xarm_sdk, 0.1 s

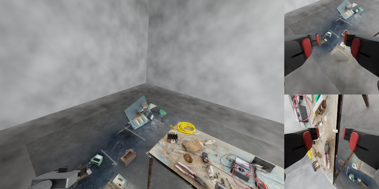R 529 -443 14, 52 -47 -72, -52 50 -69, 106. L 702 437 -8, 74 4 -67, 2 -100 -3, 106. Base. Camera 121 1 824, 92 -2 -40, 0 -100 3
right.set_servo_cartesian([529.3, -443.4, 14.4, -136.0, 0.8, -133.0])
right.set_gripper_position(850)
left.set_servo_cartesian([702.3, 437.1, -8.2, -177.3, -47.6, -0.6])
left.set_gripper_position(850)
base.move(0.0, 0.0, 0.0)

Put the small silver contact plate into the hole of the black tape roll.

right.set_servo_cartesian([528.3, -445.0, 11.5, -135.7, 0.5, -133.0])
left.set_servo_cartesian([702.4, 437.0, -8.1, -177.2, -47.6, -0.7])
